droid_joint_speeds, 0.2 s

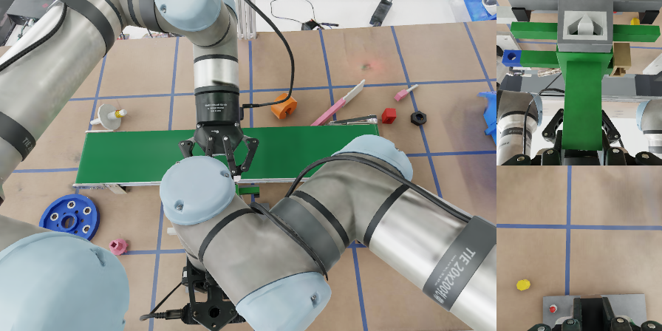R joints 131 -88 108 -97 -81 -142, 207 39 208, -28 -1 -96, -3 100 0, 21. L joints -108 -124 -64 -145 75 -10, 363 45 290, -90 0 -44, 1 -100 -3, 33. Camera 179 -22 807, 41 3 -91, -2 -100 -5

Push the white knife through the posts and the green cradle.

[0.01, 0.00, 0.01, 0.02, 0.01, 0.00, 0.52, 0.00, 0.00, 0.00, 0.00, 0.00, 0.00, 0.27]
